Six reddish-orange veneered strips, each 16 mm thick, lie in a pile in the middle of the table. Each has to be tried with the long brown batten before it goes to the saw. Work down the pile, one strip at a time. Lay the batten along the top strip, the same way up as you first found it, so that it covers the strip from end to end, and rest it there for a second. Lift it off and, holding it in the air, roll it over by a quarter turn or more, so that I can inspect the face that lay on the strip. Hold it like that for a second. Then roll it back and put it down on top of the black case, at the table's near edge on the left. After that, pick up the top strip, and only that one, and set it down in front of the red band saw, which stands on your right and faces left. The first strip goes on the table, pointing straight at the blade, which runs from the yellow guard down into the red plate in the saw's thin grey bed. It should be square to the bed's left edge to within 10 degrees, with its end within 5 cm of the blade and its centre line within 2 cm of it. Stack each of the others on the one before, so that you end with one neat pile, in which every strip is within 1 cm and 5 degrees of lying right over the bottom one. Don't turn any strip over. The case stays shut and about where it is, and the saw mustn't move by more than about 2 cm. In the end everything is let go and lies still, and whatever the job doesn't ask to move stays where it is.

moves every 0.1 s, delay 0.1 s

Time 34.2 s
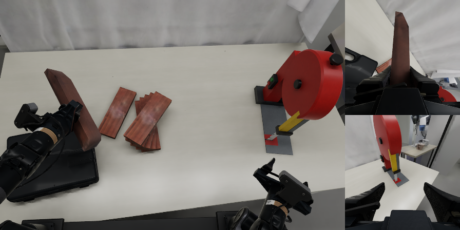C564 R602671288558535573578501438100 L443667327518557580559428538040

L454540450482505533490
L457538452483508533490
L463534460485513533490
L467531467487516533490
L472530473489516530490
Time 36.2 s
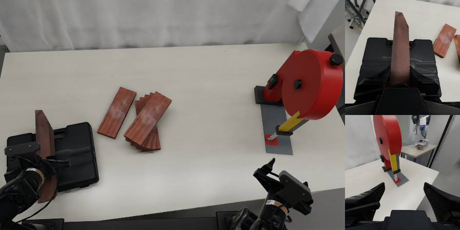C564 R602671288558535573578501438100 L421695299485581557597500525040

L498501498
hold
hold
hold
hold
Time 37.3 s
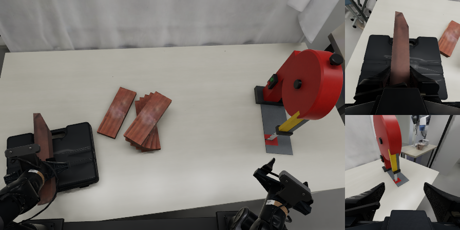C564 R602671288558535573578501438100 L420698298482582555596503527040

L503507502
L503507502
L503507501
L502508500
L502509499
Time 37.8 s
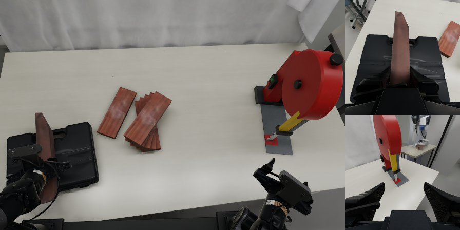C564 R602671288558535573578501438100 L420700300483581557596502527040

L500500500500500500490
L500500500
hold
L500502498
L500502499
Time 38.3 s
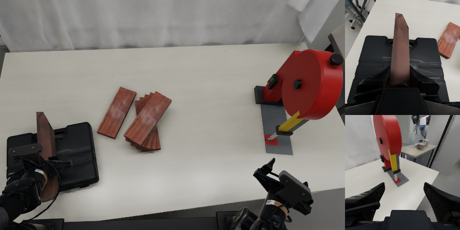C564 R602671288558535573578501438100 L421700300483580557596501527040

L500502499500500500540
L500502499500500500540
L500501499500500500540
L500502498500500500522
L500502498500500500507
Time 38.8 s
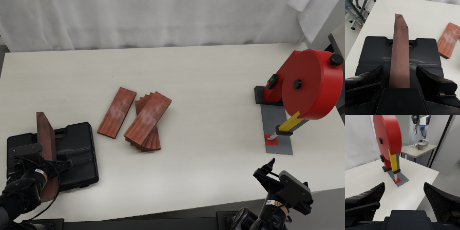C564 R602671288558535573578501438100 L421700301483580558596501526087

L500501498
hold
hold
hold
hold
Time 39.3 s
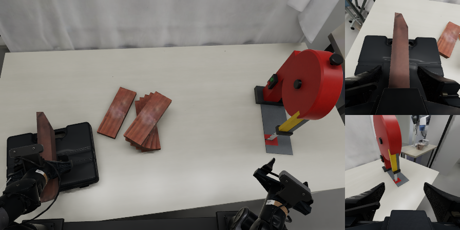C564 R602671288558535573578501438100 L421700300483580558597501526091

hold
L499492500
L499484500
L501463502498502500500
L503442506499503499500
L522444523494511498500
L540456538489518498500
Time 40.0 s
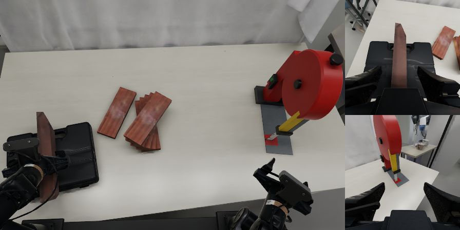C564 R602671288558535573578501438100 L422689301484582555597502524091

L555474555488523498500
L560490562486525499500
L562499564485525500500
L563502564486525500500
L564501564487524501500
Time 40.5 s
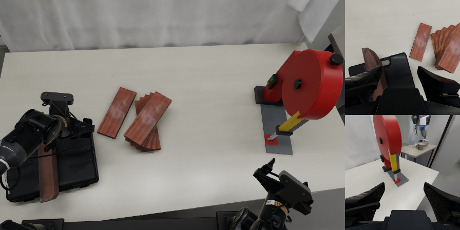C564 R602671288558535573578501438100 L442683326500592539600502494091

L564501563487524502500
L556510555491517501500
L548519546495511501500
L531528529498505500500
L518532517
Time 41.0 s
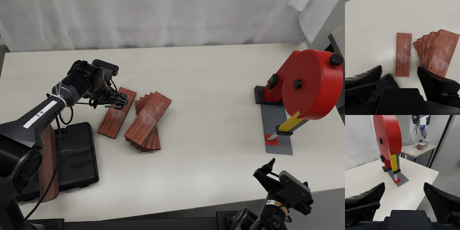C564 R602671288558535573578501438100 L464690350506597523595501469091

L508525509
L505516508503500498500
L504506506503500498500
L503500505502500498500
L503497504
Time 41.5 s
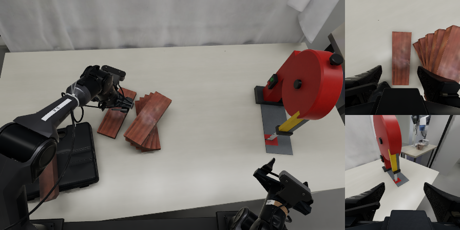C564 R602671288558535573578501438100 L467700352506598521595501468091

L503496504
L503496504
L503496504
L502496504
L502496504
L501496503
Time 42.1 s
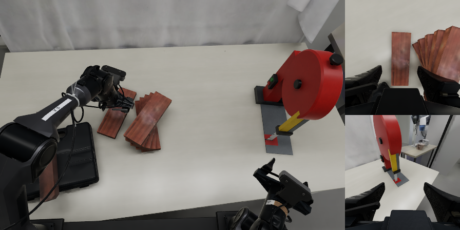C564 R602671288558535573578501438100 L467700353507597521595501468091

L500497502
L500498501
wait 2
L500505502
L501511504
L502526506498500499500
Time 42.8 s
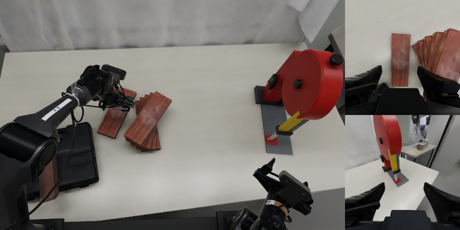C564 R602671288558535573578501438100 L468699354507597523595500468091

L503541506496500499500
L502545504496500499500
L500542503
L498530501
L497523499
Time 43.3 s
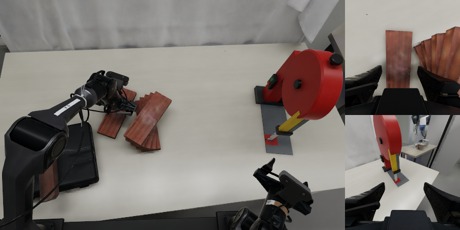C564 R602671288558535573578501438100 L470713356509597520595498468091

L496515498
L496510497
L496507497
L496506496
L496507496
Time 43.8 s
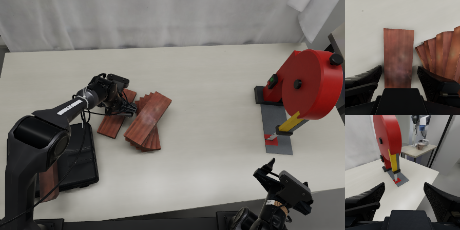C564 R602671288558535573578501438100 L470716356510597521595498468091

L496507496
L496505497
L497504498
L499502499
hold
hold
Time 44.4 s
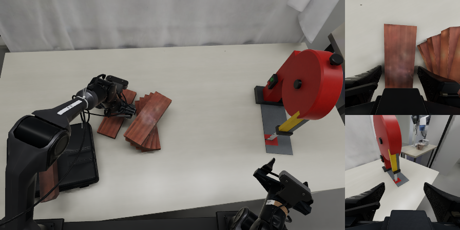C564 R602671288558535573578501438100 L469718355509598519595498468091

hold
L500500500500500500460
L500500500500500500460
L500500500500500500474
L500500500500500500481
L500500500500500500481
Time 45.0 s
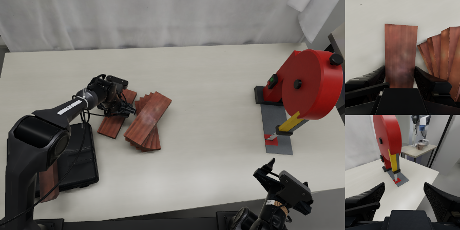C564 R602671288558535573578501438100 L469718355509598519595498468070

L500500500500500500481
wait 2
L500494500
L499488500
L498471501
L496454501
L496433504
L496420506
L509420500503501499490
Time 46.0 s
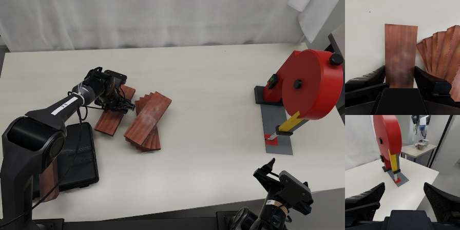C564 R602671288558535573578501438100 L468707355508598517595498468070

L521426491
L539449480502503499490
L556468472502504499490
L562484470503504499490
L561491471503504499490
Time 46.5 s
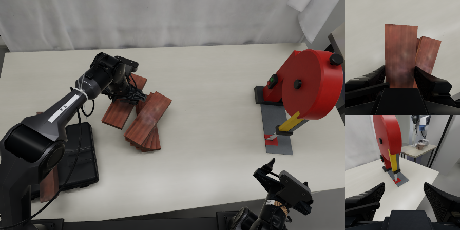C564 R602671288558535573578501438100 L481687351510598518593497465070

L547504478501502501490
L535515485499500502490
L519518492
L508517498
L503510502
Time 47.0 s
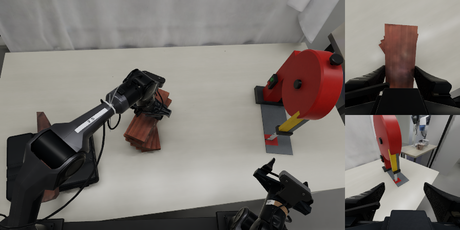C564 R602671288558535573578501438100 L498693343509598516592498461070

L502507503503500499490
L501503503
L501501503
L500500501
L500500500
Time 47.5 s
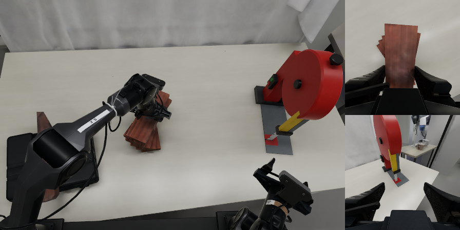C564 R602671288558535573578501438100 L499697343510598518592497462070

hold
hold
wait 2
L499499500501500501523
L499499500501500501523
L499499500500500501516
